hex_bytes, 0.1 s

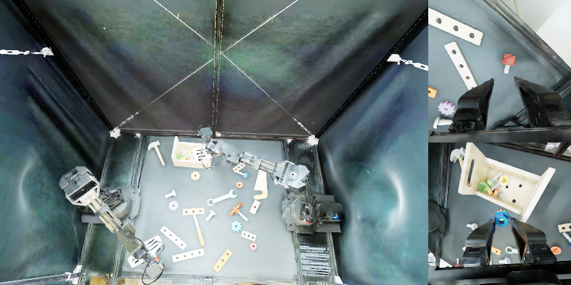R -47 1069 444, -38 90 21, 90 31 31, 23. L -263 1178 12, 10 99 -10, -78 2 -62, 37. Camera 1246, 1 90 44, 100 -2 0

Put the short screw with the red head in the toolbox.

88E7C184581A82D823FFF80080080080080080064A
